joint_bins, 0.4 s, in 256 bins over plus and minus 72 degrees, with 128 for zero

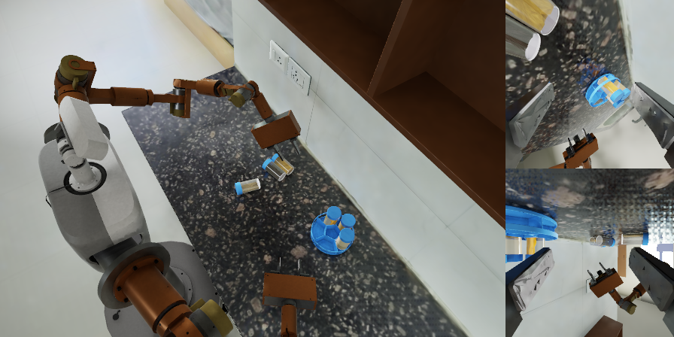R joints 90 -100 -51 -114 70 86 112, 362 -308 82, 56 73 -40, -80 61 -1, 58. L joints 23 84 -47 -80 -59 70 -116, 576 10 154, 19 -63 -75, 70 -44 55, 58. Camera 73 -543 1185, 29 46 -84, 85 -52 0

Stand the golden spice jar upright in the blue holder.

128 128 128 128 128 128 128 172 137 122 112 129 119 142 89 174
